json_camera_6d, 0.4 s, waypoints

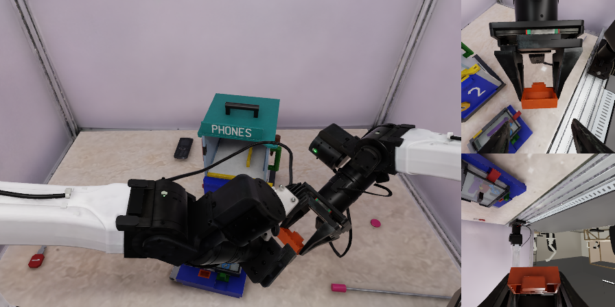R 117 156 545, -71 71 1, 56 57 -60, 50. L 76 149 500, 60 23 76, 56 56 -61, 68. Camera 664, 0 -76 -65
{"right": {"position": [0.117, 0.156, 0.545], "rotation": [0.435, 0.419, 0.797, 0.560, 0.568, -0.603], "gripper": 0.050}, "left": {"position": [0.076, 0.149, 0.500], "rotation": [0.571, -0.793, -0.210, 0.556, 0.562, -0.612], "gripper": 0.068}}

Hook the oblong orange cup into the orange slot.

{"right": {"position": [0.119, 0.157, 0.545], "rotation": [0.439, 0.417, 0.796, 0.560, 0.566, -0.605], "gripper": 0.010}, "left": {"position": [0.076, 0.149, 0.500], "rotation": [0.573, -0.793, -0.209, 0.556, 0.563, -0.612], "gripper": 0.068}}
